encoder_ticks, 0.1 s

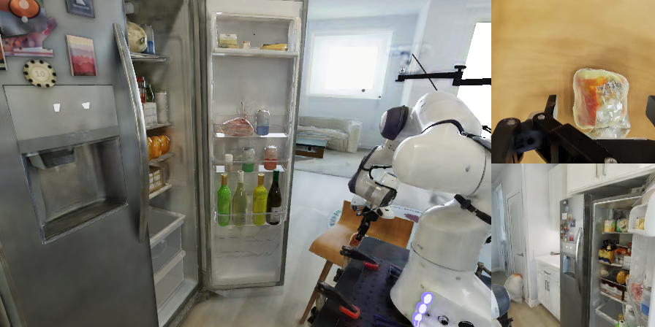R joints -73 69 4 -86 28 157 74, 258 -596 639, 26 4 -96, 13 -99 -1, 87. Camera 71 630 1334, 56 -78 -30, -81 -59 3
1223,2837,2088,1065,2363,3833,2893,87

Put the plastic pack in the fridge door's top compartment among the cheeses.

1232,2875,2084,1110,2359,3830,2901,87
